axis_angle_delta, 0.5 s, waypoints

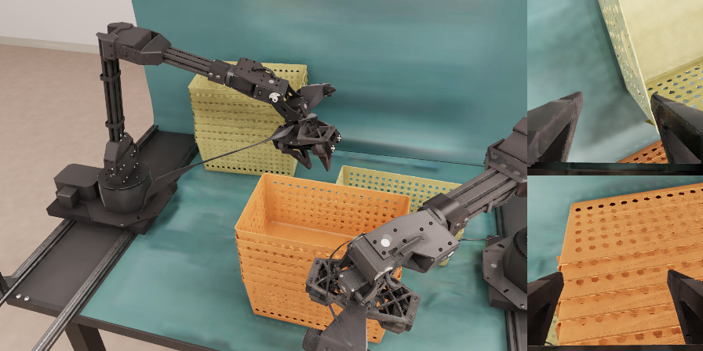R -304 -138 192, 36 7 -93, 10 99 11, 70. L 79 6 173, 18 -38 -91, -33 -89 30, 45. Camera -789 -166 807, 75 26 -60, 30 -95 -4

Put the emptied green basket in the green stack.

right position: 2.0 4.8 -7.2; rotation: -0.38 -0.88 0.29 14.9; gripper: 6.9
left position: 0.5 -3.8 1.3; rotation: 0.58 0.11 0.81 17.2; gripper: 4.4
